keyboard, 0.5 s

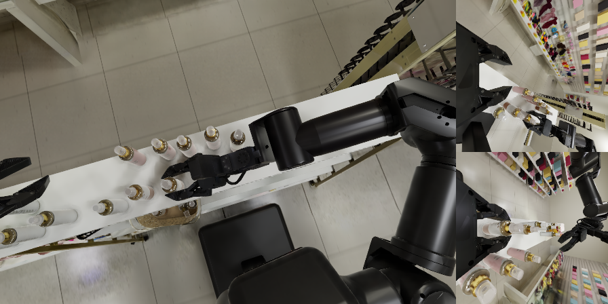R -156 687 36, -84 50 -21, -24 0 97, 41. L -441 590 65, 51 61 60, 76 0 -65, 60. Camera 794, 0 98 18, 100 0 0

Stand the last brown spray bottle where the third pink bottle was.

R> z20
